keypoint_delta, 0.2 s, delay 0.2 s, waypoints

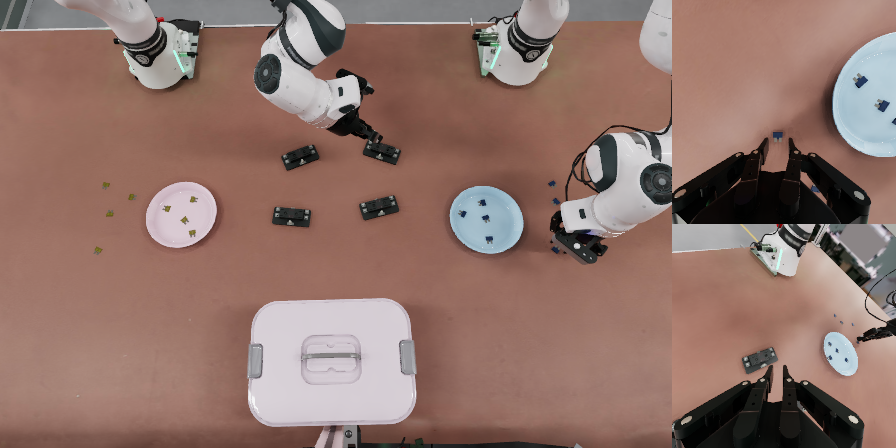R 72 890 554, 60 79 12, 63 -37 -68, 18. L 536 1005 313, 0 100 0, -71 0 70, 35. Camera 1034, -2 94 35, 100 2 0

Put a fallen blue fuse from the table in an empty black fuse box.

R500500501503499496497502502 L500510498504500496497499502
